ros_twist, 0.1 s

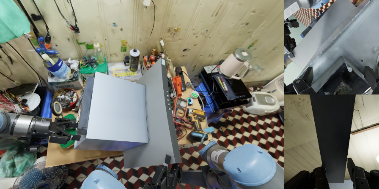R 142 -14 386, 86 -33 38, 14 88 46, 38. L 311 339 341, -14 -88 -46, 75 20 -62, 88. Camera 122 165 979, 46 -16 -87, -17 -98 9

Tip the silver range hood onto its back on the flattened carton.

right_twist: {linear: {x: 0.001, y: 0.006, z: 0.002}, angular: {x: -0.07, y: 0.03, z: -0.01}}
right_gripper: {position: 0.000}
left_twist: {linear: {x: 0.001, y: 0.009, z: -0.007}, angular: {x: -0.08, y: 0.05, z: 0.00}}
left_gripper: {position: 0.087}
